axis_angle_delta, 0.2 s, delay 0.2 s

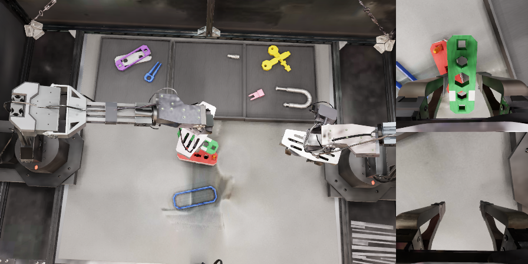R 12 -269 102, -1 0 -100, -32 -95 0, 49. L 42 18 109, -1 0 -100, 91 -42 -1, 38. Camera -164 10 1061, 23 1 -97, 5 -100 0

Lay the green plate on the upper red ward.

right position: 0.0 0.0 0.0; gripper: 4.9
left position: -2.5 0.0 0.1; rotation: -0.03 -0.04 1.00 11.9; gripper: 0.0
